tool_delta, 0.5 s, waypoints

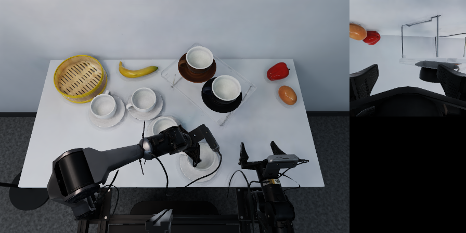R 290 737 186, -2 31 95, -100 4 -4, 99. L 73 784 202, 35 92 18, -46 0 89, 7. Camera 881, 0 93 37, 100 0 0

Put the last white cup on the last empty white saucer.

R500500500500500500501 L513492528502502501493
